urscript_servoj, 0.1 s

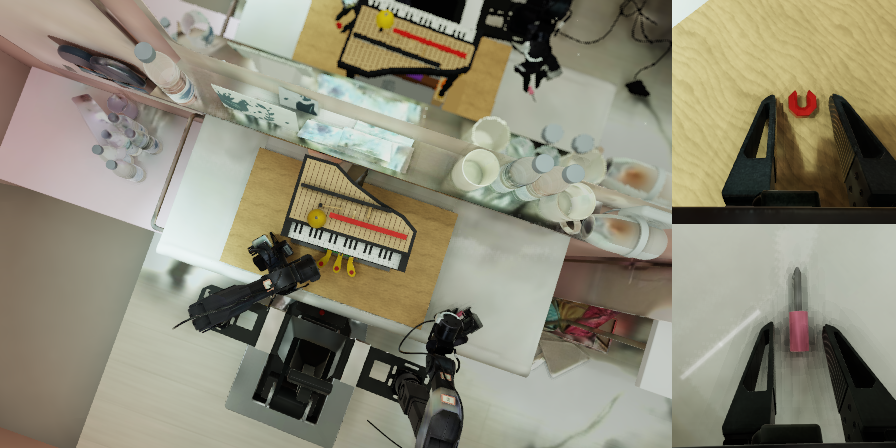R joints 4 86 -27 -2 -25 36, 271 -376 20, 52 -40 -76, -60 -80 1, 29. L joints -44 107 -71 59 53 -97, 283 243 86, 48 59 -64, 77 -64 -1, 32. Camera 329 46 1296, 6 2 -100, 36 -93 0
servoj([0.0775, 1.5020, -0.4721, -0.0394, -0.4393, 0.6201]) # right
rq_move(181) # right
servoj([-0.7686, 1.8652, -1.2439, 1.0227, 0.9171, -1.6906]) # left
rq_move(174) # left

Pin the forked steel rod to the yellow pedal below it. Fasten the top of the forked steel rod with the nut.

servoj([0.0587, 1.5240, -0.4576, -0.0793, -0.4231, 0.6037]) # right
rq_move(187) # right
servoj([-0.7499, 1.8538, -1.2129, 0.9712, 0.9217, -1.6577]) # left
rq_move(179) # left
